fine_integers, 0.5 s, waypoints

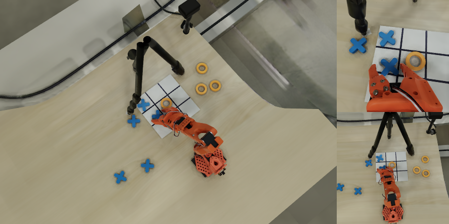R 221 36 24, 63 9 -77, 13 -99 -1, 45. Camera -36 199 1166, 21 -16 -96, -62 -78 0
22125,3608,2388,-29042,-1794,-10411,4541

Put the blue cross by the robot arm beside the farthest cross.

22497,3722,1152,-28931,-1846,-10616,1372
